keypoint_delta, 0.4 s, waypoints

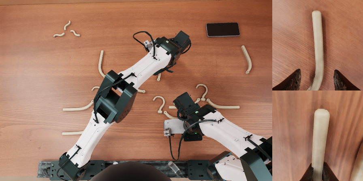R 175 916 135, 1 100 0, -6 0 100, 11. L 63 896 405, -15 95 27, 87 0 49, 39. Camera 930, -3 95 31, 100 3 0

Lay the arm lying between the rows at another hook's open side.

R500500500500500511501500489 L504505501501497509494498503
